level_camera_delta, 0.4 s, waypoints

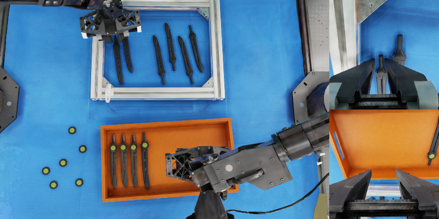R 103 665 17, 1 99 12, -100 1 -4, 38. L -107 774 356, 0 100 0, 99 0 14, 13. Camera 787, 4 98 19, 100 -4 0

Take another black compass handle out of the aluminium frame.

R500500500500500500500 L499503500500500500487
